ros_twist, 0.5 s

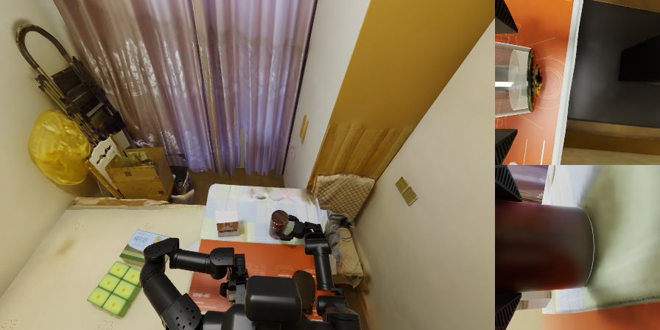R 562 -91 81, 37 85 -38, -92 39 -1, 108. L 174 113 87, -17 0 -99, -13 99 2, 108. Camera -58 56 1237, 70 4 -72, 6 -100 0

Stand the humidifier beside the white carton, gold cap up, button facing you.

right_twist: {linear: {x: -0.005, y: -0.013, z: 0.005}, angular: {x: 0.00, y: 0.00, z: 0.00}}
right_gripper: {position: 0.108}
left_twist: {linear: {x: -0.009, y: -0.002, z: -0.070}, angular: {x: -0.03, y: 0.00, z: -0.02}}
left_gripper: {position: 0.108}
